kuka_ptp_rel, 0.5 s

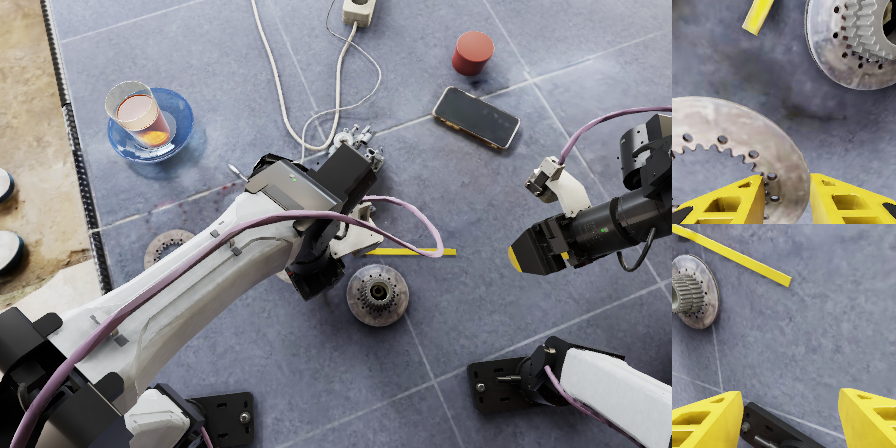R joints -20 74 51 -78 -26 -37, 170 -246 111, 0 47 -88, 25 -86 -45, 49. L joints -46 95 67 -64 4 20, 187 52 78, -7 -3 -100, -91 -40 7, 22. Camera 59 34 694, 30 -4 -95, -12 -99 0

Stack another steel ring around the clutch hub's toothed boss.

R: GRIP(48.6)
L: PTP_REL {A1 -11.43, A2 6.08, A3 7.37, A4 -0.34, A5 2.27, A6 -9.78}
L: GRIP(17.3)
